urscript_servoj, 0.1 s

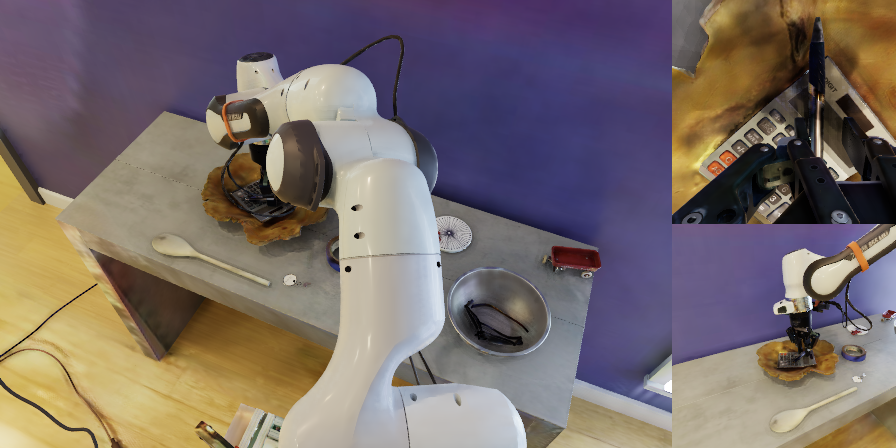R joints 24 57 19 -73 -17 119 -62, 542 437 54, -16 -7 -98, -93 -32 17, 32. Camera -188 -1 988, 59 22 -78, 35 -94 -1
servoj([0.4242, 0.9960, 0.3393, -1.2824, -0.2935, 2.0695, -1.0808])
rq_move(163)

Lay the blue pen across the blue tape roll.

servoj([0.4228, 0.9960, 0.3354, -1.2975, -0.3068, 2.1049, -1.0824])
